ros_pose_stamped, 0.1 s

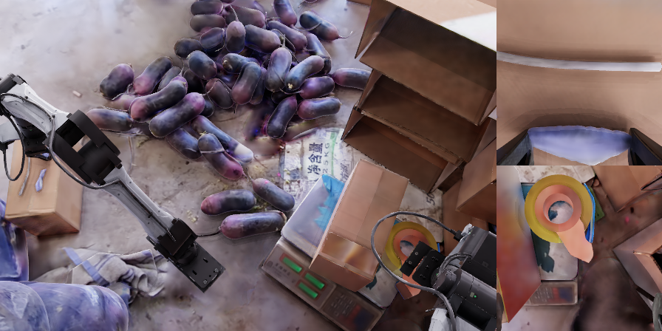R 275 -216 360, 39 3 -92, 8 -100 0, 98. L -52 703 192, -12 5 -99, 51 86 -2, 64. Camera -92 -48 1213, 32 28 -91, 66 -75 0
right_pose: {position: {x: 0.2755, y: -0.2161, z: 0.3601}, orientation: {x: -0.979, y: -0.040, z: -0.201, w: 0.006}}
right_gripper: {position: 0.0975}
left_pose: {position: {x: -0.0516, y: 0.7030, z: 0.1919}, orientation: {x: -0.267, y: -0.962, z: -0.009, w: 0.063}}
left_gripper: {position: 0.0639}

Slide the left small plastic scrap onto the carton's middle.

right_pose: {position: {x: 0.2753, y: -0.2161, z: 0.3599}, orientation: {x: -0.979, y: -0.040, z: -0.201, w: 0.006}}
right_gripper: {position: 0.0982}
left_pose: {position: {x: -0.0558, y: 0.7104, z: 0.1928}, orientation: {x: -0.267, y: -0.961, z: -0.016, w: 0.065}}
left_gripper: {position: 0.0572}
